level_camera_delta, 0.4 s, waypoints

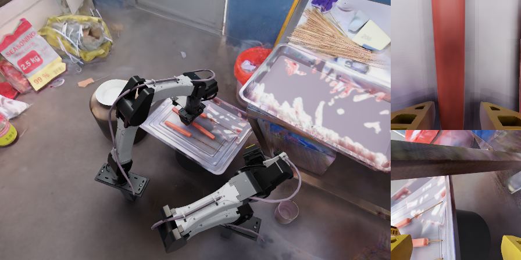R 217 818 432, 17 51 84, 52 68 -52, 61. L -28 922 676, -12 99 12, 66 -1 75, 32. Camera 1208, 0 83 56, 100 0 0

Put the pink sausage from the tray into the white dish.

R500500500500500500499 L494508496499500502485
